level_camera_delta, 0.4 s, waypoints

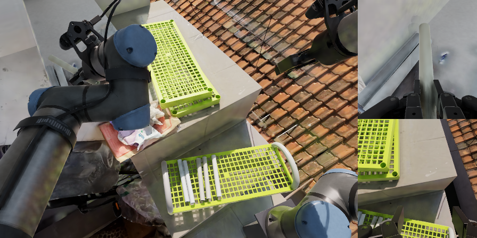R 300 377 406, -17 88 44, 94 1 34, 61. L -295 405 419, -72 59 38, 47 1 88, 19. Camera 911, -1 84 54, 100 1 0

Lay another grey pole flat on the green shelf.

R500500500500500500499 L610503517506525505481
